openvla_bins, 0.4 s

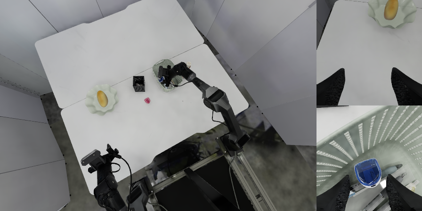R 36 -190 968, -41 10 91, 10 -98 15, 49. L -272 222 664, -40 -33 86, 81 -57 16, 63. Camera 924, 2 -24 -97

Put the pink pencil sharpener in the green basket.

128 119 79 139 121 133 130 128 128 128 128 128 128 164
